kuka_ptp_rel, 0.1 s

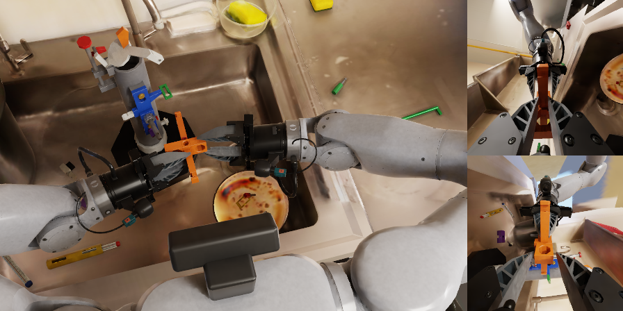R joints -15 -23 -21 -111 -24 -30 -26, 351 -14 301, 20 98 -4, 18 0 98, 37. L joints -27 -40 78 -120 14 -12 53, 335 27 303, 31 -95 -5, -19 -1 -98, 14. Camera -71 19 1115, 43 -9 -90, -21 -98 0

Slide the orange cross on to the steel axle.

R: PTP_REL {A1 1.02, A2 2.19, A3 0.15, A4 -0.92, A5 0.38, A6 -1.68, A7 0.75}
R: GRIP(36.0)
L: GRIP(0.0)
